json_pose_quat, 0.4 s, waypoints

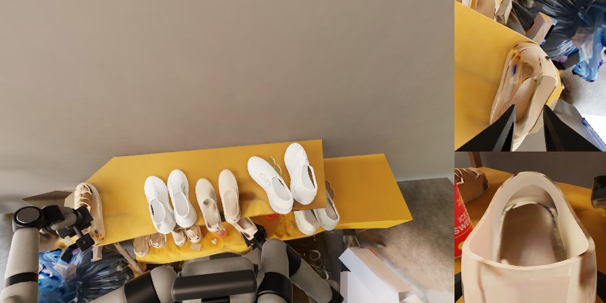R 227 -133 54, 80 57 -21, 58 -81 -1, 74. L 219 496 425, -7 21 -98, -58 79 21, 26. Camera 12 -40 1313, 47 -2 -88, -9 -100 -2
{"right": {"position": [0.227, -0.133, 0.054], "rotation": [0.193, -0.742, -0.236, -0.598], "gripper": 0.074}, "left": {"position": [0.219, 0.496, 0.425], "rotation": [0.001, -0.307, 0.945, 0.110], "gripper": 0.026}}

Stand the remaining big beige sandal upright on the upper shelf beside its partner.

{"right": {"position": [0.117, -0.224, 0.070], "rotation": [0.242, -0.719, -0.307, -0.575], "gripper": 0.033}, "left": {"gripper": 0.027}}
